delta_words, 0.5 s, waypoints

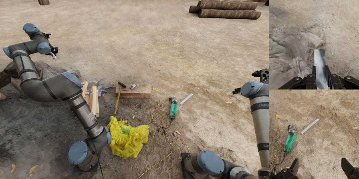R 703 544 450, 2 89 45, 100 1 -6, 88. L -730 550 888, -20 88 43, 90 0 43, 22. Camera 1096, 1 75 66, 100 -2 0

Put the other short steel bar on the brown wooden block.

L right 201 down 103 away 107 cw 19 close 22
